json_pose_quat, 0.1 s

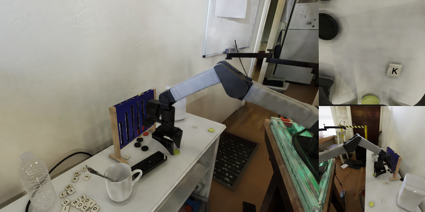R 468 -32 15, 1 0 -100, -22 -98 0, 56. Camera 318 567 504, 32 -85 -41, -94 -35 0
{"arm": {"position": [0.468, -0.032, 0.015], "rotation": [0.000, -0.994, 0.111, -0.006], "gripper": 0.056}}

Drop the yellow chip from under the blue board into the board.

{"arm": {"position": [0.465, -0.029, 0.009], "rotation": [-0.001, -0.994, 0.112, 0.002]}}
